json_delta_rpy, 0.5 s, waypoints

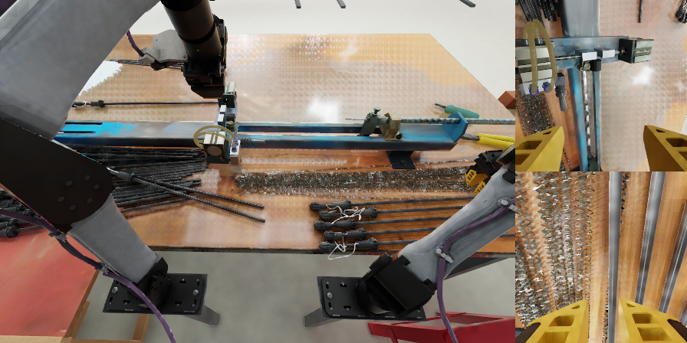R 256 -558 49, 0 3 -100, -100 -10 -1, 18. L 347 102 306, 50 1 -86, 86 0 50, 57. Camera -82 1 551, 60 2 -80, 2 -100 -1

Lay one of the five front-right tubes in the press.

{"right": {"position": {"x": -2.3, "y": -3.5, "z": -1.0}, "rotation": {"roll": -0.6, "pitch": -0.5, "yaw": 0.2}, "grip": 0.18}, "left": {"position": {"x": 0.1, "y": 0.6, "z": -2.2}, "rotation": {"roll": -0.4, "pitch": -0.3, "yaw": -0.4}, "grip": 0.62}}
